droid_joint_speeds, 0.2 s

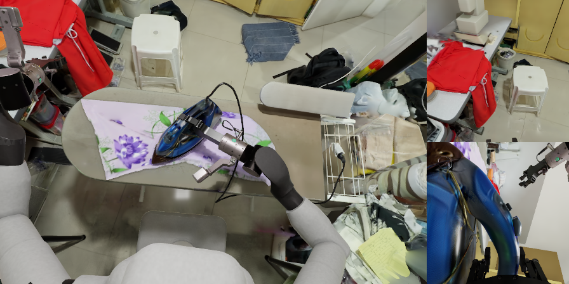R joints 31 38 -47 -102 -45 -20 14, 464 48 125, 44 89 -16, 0 18 98, 40. L joints -36 46 5 -87 -70 66 33, 595 478 158, 77 18 -62, 23 -97 0, 32. Camera 150 20 863, 33 -8 -94, 9 -99 12

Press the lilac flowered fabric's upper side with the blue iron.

[-0.03, 0.31, 0.22, -0.36, 0.28, 0.14, 0.19, 1.00, 0.00, 0.00, 0.00, 0.00, 0.00, 0.00, 0.00, 0.55]
